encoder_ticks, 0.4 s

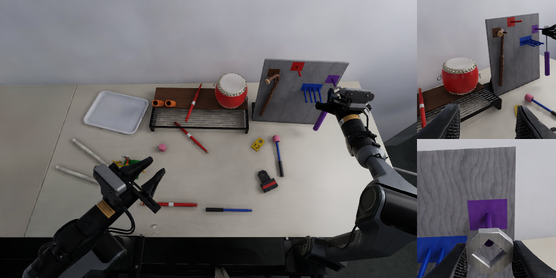R joints -19 99 -56 -35 -29 29, 489 -417 242, 97 -6 -22, -6 -100 -1, 33. L joints -40 29 -24 0 7 0, 185 150 326, 77 -62 -12, -63 -78 -2, 38. Camera 0 0 850, 45 3 -89, 2 -100 -2
1829,3173,1410,1647,1716,2374,33,1595,2374,1773,2044,2127,2050,38

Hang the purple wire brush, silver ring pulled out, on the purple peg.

1836,3198,1381,1667,1721,2362,0,1595,2374,1773,2044,2127,2050,39
